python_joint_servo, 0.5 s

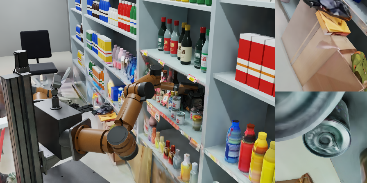R joints 37 85 73 30 -61 61 37, 744 -519 78, -32 -33 -89, -22 94 -27, 71, tips -95 -70 152, -118 -142 154, -94 -162 152, -38 -90 42, -19 -109 34. L joints -73 -99 -158 77 -140 -107 -27, 548 515 -279, 80 1 -60, 60 -1 80, 151, tips -95 46 167, -184 208 115, -160 232 111, -37 91 43, -19 109 35. Torso joints 167. Base. Head -30 19. Camera -810 -1672 893, 63 69 -34, 74 -67 0
right.servo_j([0.643, 1.478, 1.269, 0.518, -1.070, 1.069, 0.651])
right.gripper.move(0.071)
right.move_thumb(-0.095, -0.070, 0.152)
right.move_index(-0.118, -0.142, 0.154)
right.move_middle(-0.094, -0.162, 0.152)
right.move_ring(-0.038, -0.090, 0.042)
right.move_little(-0.019, -0.109, 0.034)
left.servo_j([-1.267, -1.724, -2.766, 1.337, -2.446, -1.875, -0.470])
left.gripper.move(0.151)
left.move_thumb(-0.095, 0.046, 0.167)
left.move_index(-0.184, 0.208, 0.115)
left.move_middle(-0.160, 0.232, 0.111)
left.move_ring(-0.037, 0.091, 0.043)
left.move_little(-0.019, 0.109, 0.035)
torso.move(0.167)
base.move(0.000, 0.000, 0.000)
head.move(-0.520, 0.331)

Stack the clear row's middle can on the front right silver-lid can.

right.servo_j([0.643, 1.487, 1.260, 0.537, -1.079, 1.062, 0.668])
right.gripper.move(0.033)
right.move_thumb(-0.093, -0.071, 0.151)
right.move_index(-0.109, -0.131, 0.151)
right.move_middle(-0.068, -0.126, 0.144)
right.move_ring(-0.038, -0.091, 0.042)
left.move_thumb(-0.094, 0.046, 0.167)
left.move_index(-0.183, 0.207, 0.116)
left.move_middle(-0.159, 0.232, 0.112)
left.move_ring(-0.037, 0.091, 0.042)
left.move_little(-0.019, 0.109, 0.034)
head.move(-0.517, 0.330)
